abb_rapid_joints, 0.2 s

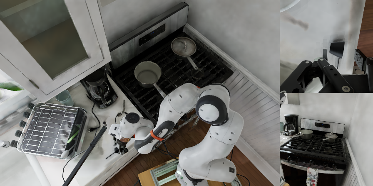R joints -37 34 72 -152 -33 165 -36, 270 375 42, -15 38 -91, -98 -18 9, 53. Camera 50 316 1198, 41 -16 -90, -37 -93 0
MoveAbsJ [-37.5,33.7,72.5,-151.7,-33.3,164.9,-35.9], vmax, fine, tool0;
g_MoveTo 52.8;

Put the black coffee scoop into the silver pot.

MoveAbsJ [-29.1,33.6,64.6,-150.1,-34.2,167.9,-35.2], vmax, fine, tool0;
g_MoveTo 52.3;
